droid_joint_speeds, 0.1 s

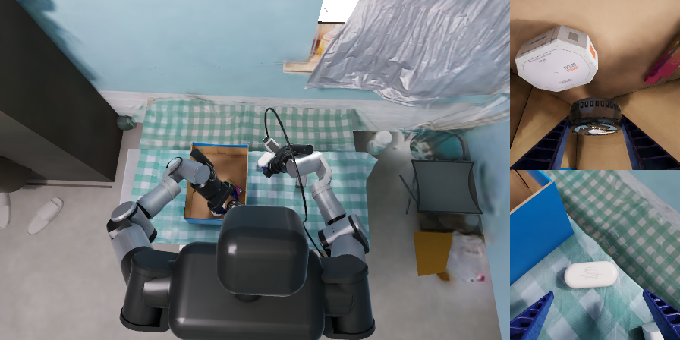R joints -38 -18 24 -67 -42 55 -118, 490 -67 59, 39 44 -81, 75 -66 0, 103. L joints -38 38 -46 -77 81 73 2, 282 83 52, -24 -43 -87, 86 -50 1, 60. Camera 27 -12 1341, 30 1 -95, 3 -100 0

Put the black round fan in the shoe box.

[-0.05, 0.06, 0.01, 0.13, -0.02, -0.07, -0.04, 0.00, 0.00, -0.09, -0.02, 0.17, -0.01, -0.05, 0.11, 0.82]
